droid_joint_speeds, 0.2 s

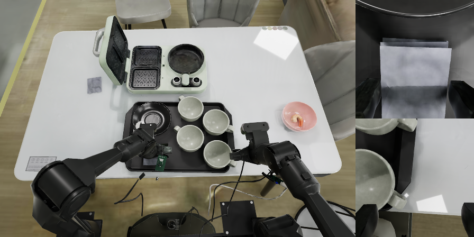R joints 15 64 -43 -4 53 12, 225 -241 148, 33 3 -94, 9 -100 0, 77. L joints -40 103 -57 5 41 -42, 262 93 30, 13 -1 -99, -1 -100 1, 62. Camera 7 -13 856, 44 1 -90, -1 -100 -1

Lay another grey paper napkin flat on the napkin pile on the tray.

[-0.01, 0.00, 0.00, 0.00, 0.00, -0.01, 0.07, 0.01, -0.01, -0.01, -0.01, 0.01, 0.02, 0.31]
